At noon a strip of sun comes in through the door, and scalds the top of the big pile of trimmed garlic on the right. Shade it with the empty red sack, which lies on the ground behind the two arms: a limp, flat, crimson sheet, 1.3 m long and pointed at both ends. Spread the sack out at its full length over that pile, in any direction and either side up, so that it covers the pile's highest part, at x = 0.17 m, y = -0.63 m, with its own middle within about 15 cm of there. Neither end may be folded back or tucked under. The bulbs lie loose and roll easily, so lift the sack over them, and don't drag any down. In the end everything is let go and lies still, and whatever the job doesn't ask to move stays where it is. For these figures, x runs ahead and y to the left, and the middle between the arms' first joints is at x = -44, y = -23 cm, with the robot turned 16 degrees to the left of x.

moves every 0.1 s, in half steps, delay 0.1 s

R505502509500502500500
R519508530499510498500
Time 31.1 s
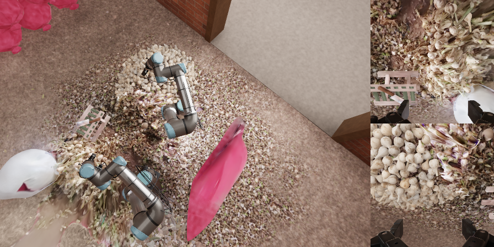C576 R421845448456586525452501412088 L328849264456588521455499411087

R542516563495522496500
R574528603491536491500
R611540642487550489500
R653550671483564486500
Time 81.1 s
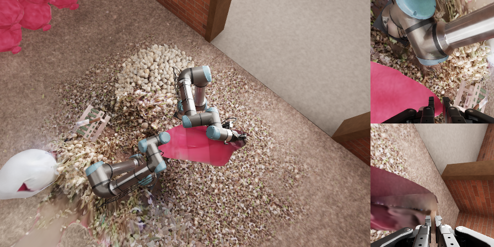C576 R600808300577563500563423501009 L427858297446584499416446499016

R471512489 L458496514500504500490
R468514488 L455496514
R468514488501504497492 L453494515500504500490
R468514488 L453494515500504500490
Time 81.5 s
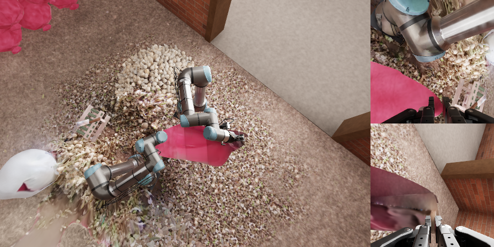C576 R596809299578562500562422500009 L422858299446584500416446500016

R466514489500504496492 L453494515500504500490
R466514489500504496492 L453494515500504500490
R472512491 L461496512
R472514491 L460494511502504499490
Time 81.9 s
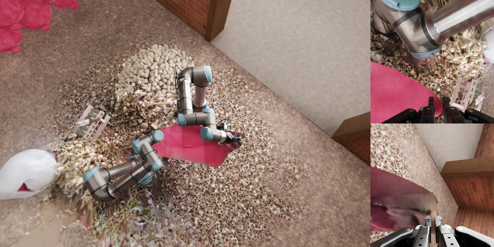C576 R592811297579561498561421499009 L416857301446584500416446502016

R472514491501504497492 L460494511
R470516491 L458492512
R468516492503504496492 L456492511500504500490
R467516493 L454490512
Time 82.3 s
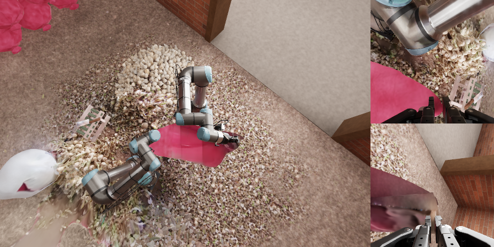C576 R589812296580560497560420499009 L411856302446584502416446502016

R466516492503504496492 L454490512
R466516492 L454490512500504500490
R466516492500504496492 L454490512
R471514493 L462490510
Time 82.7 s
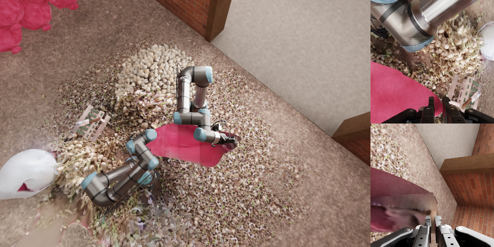C576 R585813296580559496559420497009 L406855304446584502416446504016

R472516495 L462490510
R472516495 L462488510
R470518496501502497492 L460486511500502500490
R468518495 L458484512
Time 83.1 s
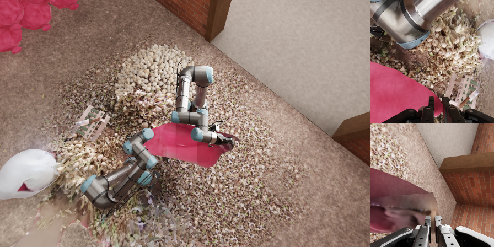C576 R581815295581558495558419497009 L401854305446584502416446505016

R466518496500502496492 L457482513
R466518496 L455482514502504499490
R466518496502502495492 L454482512
R466518496 L454482512
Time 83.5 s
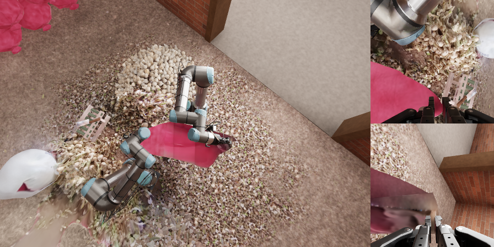C576 R577817295582557494557418497009 L395852307446584503416446506016

R470516496 L462486510
R471516498 L464484509
R471516498501502497492 L464482509
R469518499 L462480510
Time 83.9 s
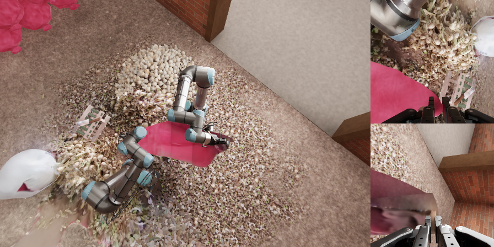C576 R573818295583556494556417496009 L391850308446584504416446506016

R468518500500502496492 L460478511500502500490
R466518501 L458476512
R466518501 L458476512
R466518501500502496492 L458476512
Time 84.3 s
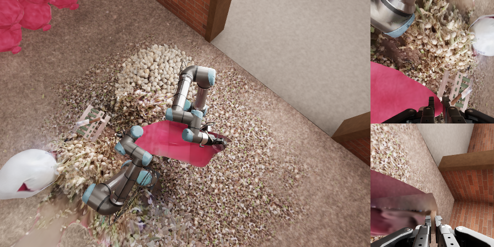C576 R569820295583555494555417496009 L386848309446584504416446507016

R466520501 L458476512
R470516500 L466480510
R470516500 L466478510501502502490
R471516502501502497492 L466476510
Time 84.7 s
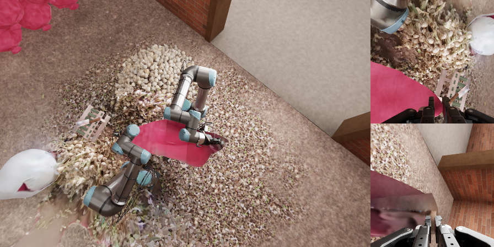C576 R565822295584554493554416496009 L381845310446584504416446507016

R470518503502500495492 L465474511
R468520504 L463472512
R466520505 L463472512
R465520503 L461472512
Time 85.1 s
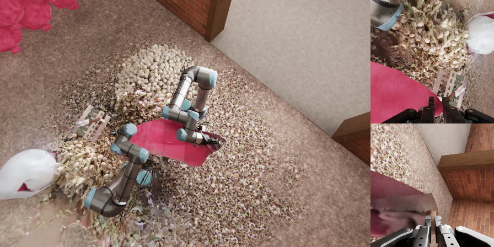C576 R562824295585553493553415496009 L377842311445584505417445507016

R465520503501502497492 L461470512
R466520505 L461470512501500502490
R471518505 L468476509
R471518505501500497492 L468474509
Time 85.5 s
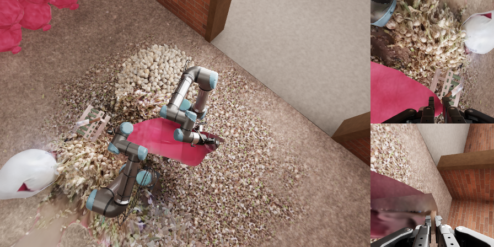C576 R558826296585552492552414496009 L372839312445584505417445508015

R471518505 L468474509
R469518506500500496492 L468470509
R467518507 L466468510501500502490
R465520508 L465468511
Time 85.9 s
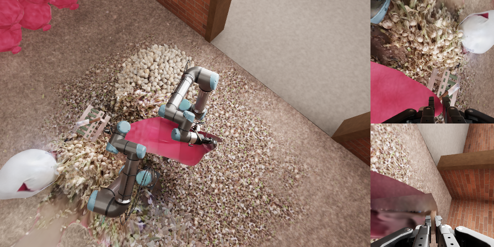C576 R554827296586551492551414496009 L368835313445583505417445507015

R466520510500500496492 L465466511
R466520510 L465466511499500503490
R466520510 L465466511
R472516507 L471472509
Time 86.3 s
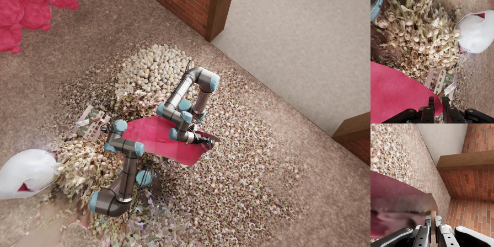C576 R550829298587549492549413496009 L364832315444583505418444507015

R472516507501500497492 L471472509
R471516509 L471470509
R469518510 L468468509501500502490
R467518511503500496492 L468466509
